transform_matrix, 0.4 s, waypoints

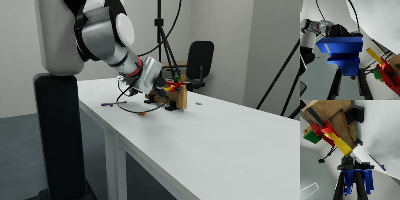R 221 -32 156, 59 72 -36, -65 17 -74, 24. L 241 -4 175, -10 -99 -3, 75 -6 -66, 32. Camera -296 -916 328, 49 83 -25, 86 -51 0
right matrix: 0.475 -0.651 0.592 0.221 -0.671 0.167 0.722 -0.032 -0.569 -0.740 -0.358 0.156; gripper: 0.024
left matrix: -0.657 0.747 -0.101 0.241 0.088 -0.057 -0.995 -0.004 -0.749 -0.662 -0.028 0.175; gripper: 0.032

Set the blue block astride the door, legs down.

right matrix: 0.536 -0.649 0.540 0.206 -0.676 0.052 0.735 -0.074 -0.505 -0.759 -0.411 0.169
left matrix: -0.644 0.761 -0.083 0.241 0.085 -0.036 -0.996 -0.003 -0.760 -0.648 -0.041 0.176; gripper: 0.021
